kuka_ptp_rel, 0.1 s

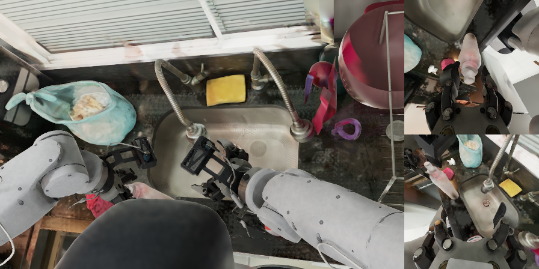R joints -104 73 128 -133 55 -3 -15, 326 81 267, 36 80 -47, 89 -45 -9, 109. L joints 77 46 -100 -128 -41 -20 -70, 260 274 245, -1 0 -100, -80 -60 1, 45. Camera 146 -180 978, 31 35 -88, 12 -94 -33

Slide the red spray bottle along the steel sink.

R: GRIP(109.9)
L: PTP_REL {A1 -0.52, A2 2.72, A3 0.87, A4 1.92, A5 -3.32, A6 0.97, A7 -0.41}
L: GRIP(20.4)
